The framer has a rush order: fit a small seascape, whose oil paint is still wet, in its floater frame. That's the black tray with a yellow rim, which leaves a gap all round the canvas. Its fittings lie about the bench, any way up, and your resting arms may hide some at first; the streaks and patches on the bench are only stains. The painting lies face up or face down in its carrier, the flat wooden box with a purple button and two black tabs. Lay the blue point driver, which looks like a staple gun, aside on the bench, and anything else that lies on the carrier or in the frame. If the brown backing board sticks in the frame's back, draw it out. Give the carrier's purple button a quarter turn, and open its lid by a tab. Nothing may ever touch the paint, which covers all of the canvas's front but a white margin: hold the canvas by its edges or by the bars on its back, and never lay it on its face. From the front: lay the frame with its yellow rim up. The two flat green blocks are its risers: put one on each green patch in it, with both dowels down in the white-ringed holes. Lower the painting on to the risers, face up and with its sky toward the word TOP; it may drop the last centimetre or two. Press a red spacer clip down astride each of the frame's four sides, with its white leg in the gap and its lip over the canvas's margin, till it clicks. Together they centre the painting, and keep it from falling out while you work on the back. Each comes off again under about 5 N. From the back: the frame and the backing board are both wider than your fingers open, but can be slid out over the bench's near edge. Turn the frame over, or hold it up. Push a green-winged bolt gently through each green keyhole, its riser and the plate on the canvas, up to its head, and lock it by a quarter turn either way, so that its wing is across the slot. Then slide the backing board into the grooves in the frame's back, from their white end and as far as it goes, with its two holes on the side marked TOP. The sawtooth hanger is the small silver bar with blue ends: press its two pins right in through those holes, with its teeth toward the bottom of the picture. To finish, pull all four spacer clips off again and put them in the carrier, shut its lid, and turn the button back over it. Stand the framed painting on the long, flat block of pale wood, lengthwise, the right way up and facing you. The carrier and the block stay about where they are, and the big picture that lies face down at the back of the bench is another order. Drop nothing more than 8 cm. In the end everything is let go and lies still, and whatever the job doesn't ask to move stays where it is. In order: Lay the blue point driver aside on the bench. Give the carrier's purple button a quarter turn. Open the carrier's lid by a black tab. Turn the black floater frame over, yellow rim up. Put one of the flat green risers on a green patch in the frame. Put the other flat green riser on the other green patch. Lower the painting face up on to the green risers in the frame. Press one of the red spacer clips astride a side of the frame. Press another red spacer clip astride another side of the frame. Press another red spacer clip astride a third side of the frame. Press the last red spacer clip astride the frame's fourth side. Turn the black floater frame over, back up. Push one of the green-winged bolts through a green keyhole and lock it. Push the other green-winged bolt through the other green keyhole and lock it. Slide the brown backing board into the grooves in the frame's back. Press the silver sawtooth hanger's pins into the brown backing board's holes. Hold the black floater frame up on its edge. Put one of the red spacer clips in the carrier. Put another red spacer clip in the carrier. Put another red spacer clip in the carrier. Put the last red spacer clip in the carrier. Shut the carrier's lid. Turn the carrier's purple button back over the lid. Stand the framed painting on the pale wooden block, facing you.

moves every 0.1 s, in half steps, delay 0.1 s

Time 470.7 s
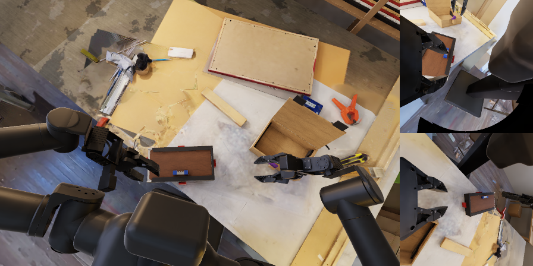C574 R552707276438578503505500600047e602643187 L455709268555578470416551480073e358615259

L476508501512490469500
L478510501512490469500
L480514499510490469500
L482518499510490467500
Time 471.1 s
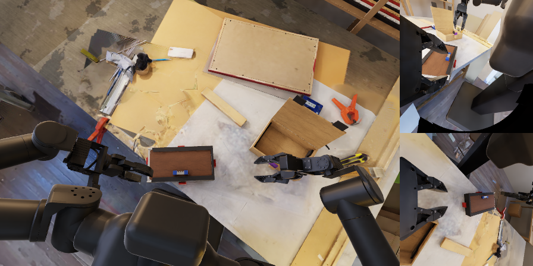C574 R552707276438578503505500600047e602643187 L451710268574564480433572482073e356613250

L482524499510492467500
L484526501512492469500
L486530499512490467500
L488534497510490467500
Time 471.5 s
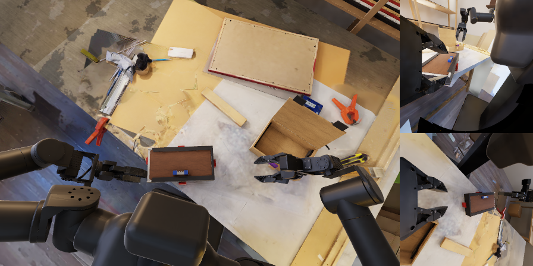C574 R552707276438578503505500600047e602643187 L448714268587548489451586487073e353619247

L488542497508492466500
L488546497510492467500
L488546495510492471500
L490540493505494476500
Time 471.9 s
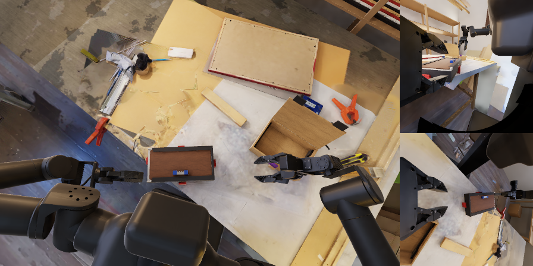C574 R552707276438578503505500600047e602643187 L446722268597524498476597493073e350631252

L492532496505496482500
L494520496503498490500
L496516496502498492500
L496516500505498490500
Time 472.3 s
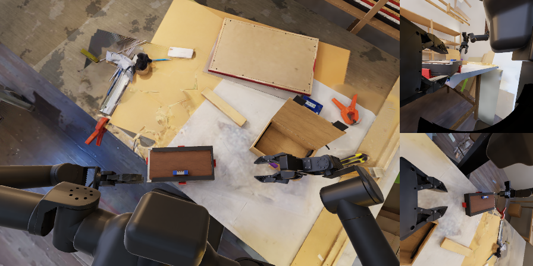C574 R552707276438578503505500600047e602643187 L445727268599512502489599497073e350641257

L496516498503498490500
L498514498502498492500
L498514496502498492500
L498512498502498492500
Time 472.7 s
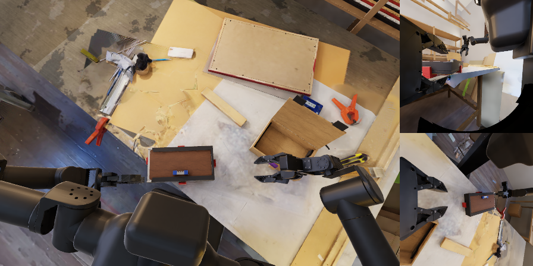C574 R552707276438578503505500600047e602643187 L444729268600505503496600499073e350647259

L498514498502498492500
L498510498500500494500
L498506496
hold
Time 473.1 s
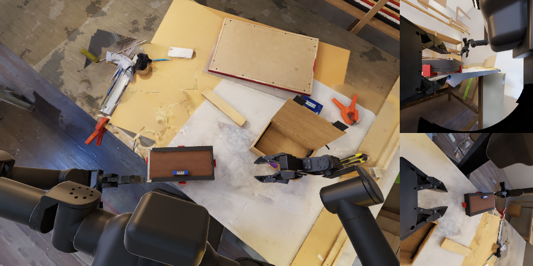C574 R552707276438578503505500600047e602643187 L444731268600501504499600500073e351650260

hold
hold
L526500500
L546500503
L542496503
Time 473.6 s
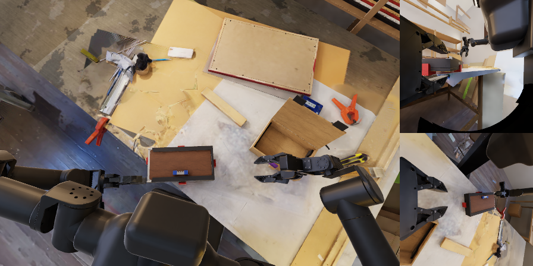C574 R552707276438578503505500600047e602643187 L448732267600501504499600499073e351652261

L532496504
L530498504
L530496504
L524496505
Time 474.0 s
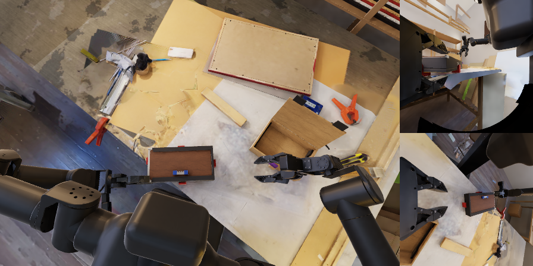C574 R552707276438578503505500600047e602643187 L454732267600501504499600500073e352654262

L520496505
L516498505
L514498503
L512498503
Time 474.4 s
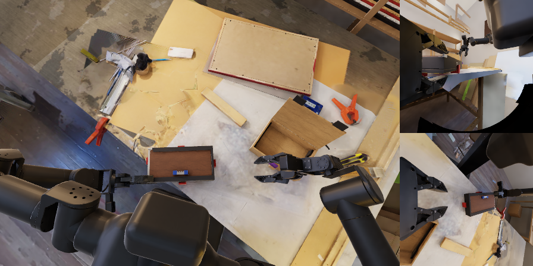C574 R552707276438578503505500600047e602643187 L457732268600501504499600500073e353656263

L514498503
L514498505
L510496505
L504498504502498500460
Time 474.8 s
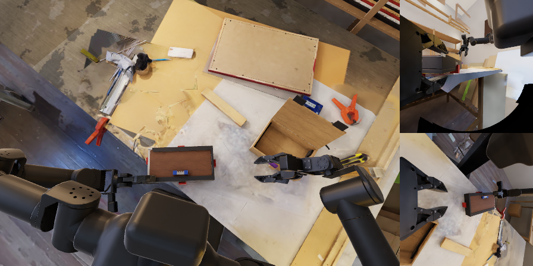C574 R552707276438578503505500600047e602643187 L459732268600501504499600500073e353657263

L502498502502498500460
L500500500500500500460
L500502500500500500460
L500502500500500500460
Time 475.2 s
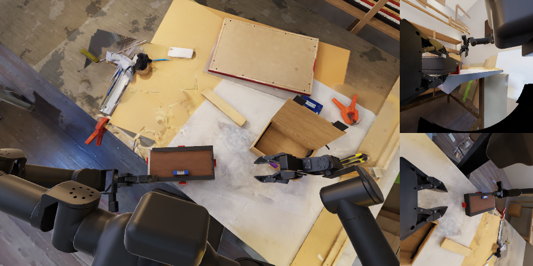C574 R552707276438578503505500600047e602643187 L459731268600500504500600501056e353657263

L500502500500500500460
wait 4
L500472502
L502442506500502502490
L512414529502504500490
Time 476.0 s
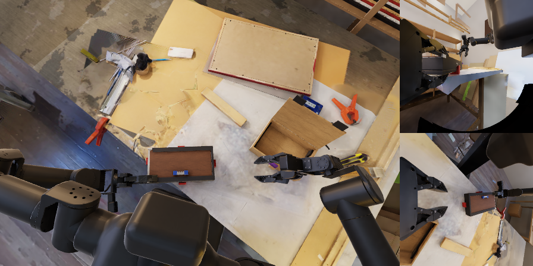C574 R552707276438578503505500600047e602643187 L459728268600503503497600499056e352652262

L525400552504506498490
L530400560504508500490
L530402560504508500490
L528402560506508498490
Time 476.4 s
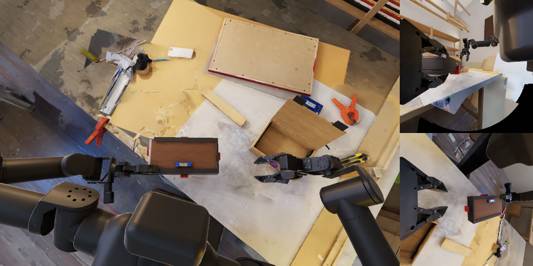C574 R552707276438578503505500600047e602643187 L464710278600506499494600498056e351643259

L528402560506510500490
L518436537460504502490
L507470514416496501490e508508529
L502494500402496502490e510518533
